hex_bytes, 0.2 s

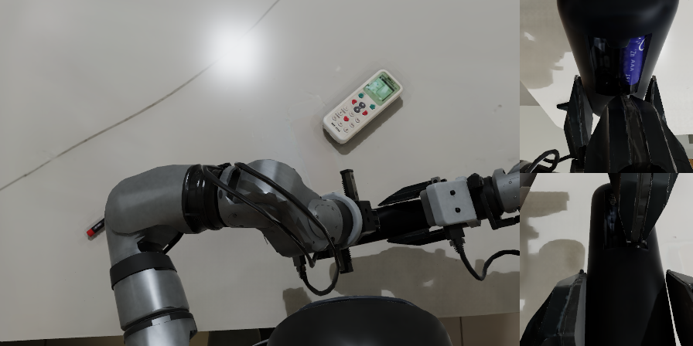R 174 648 85, -82 54 -17, -21 -2 98, 42. L 145 628 84, 61 78 13, -18 -2 98, 0. Camera 733, 0 97 23, 100 0 0

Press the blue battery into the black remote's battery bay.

800800800800800800FFF8277FF7FA800800800FFF
